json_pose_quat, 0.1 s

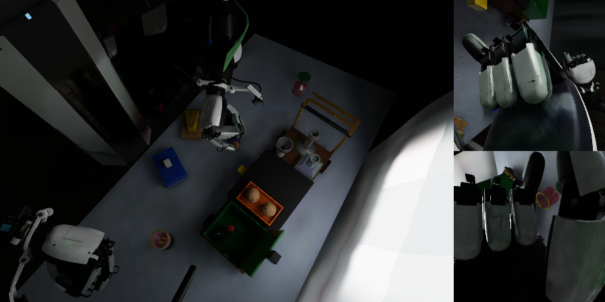R 391 -327 150, 25 -24 -94, -71 -71 -1, 24, tips 39 93 67, 40 44 72, 23 74 8, 39 72 -5, 53 72 -17. L 401 153 102, 28 2 -96, 20 -98 3, 36, tips 30 -103 72, 31 -42 75, 20 -74 9, 32 -73 -5, 47 -73 -20. Camera 578 -108 717, -26 32 -91, 77 63 0
{"right": {"position": [0.391, -0.327, 0.150], "rotation": [0.064, 0.909, -0.378, 0.164], "gripper": 0.024, "thumb": [0.039, 0.093, 0.067], "index": [0.040, 0.044, 0.072], "middle": [0.023, 0.074, 0.008], "ring": [0.039, 0.072, -0.005], "little": [0.053, 0.072, -0.017]}, "left": {"position": [0.401, 0.153, 0.102], "rotation": [0.002, 0.985, 0.099, 0.141], "gripper": 0.036, "thumb": [0.030, -0.103, 0.072], "index": [0.031, -0.042, 0.075], "middle": [0.020, -0.074, 0.009], "ring": [0.032, -0.073, -0.005], "little": [0.047, -0.073, -0.020]}}

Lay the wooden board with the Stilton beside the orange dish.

{"right": {"position": [0.391, -0.326, 0.150], "rotation": [0.063, 0.909, -0.378, 0.164], "gripper": 0.029}, "left": {"position": [0.361, 0.155, 0.095], "rotation": [0.011, 0.988, 0.017, 0.156], "gripper": 0.078, "thumb": [0.028, -0.112, 0.074], "index": [0.030, -0.032, 0.077]}}
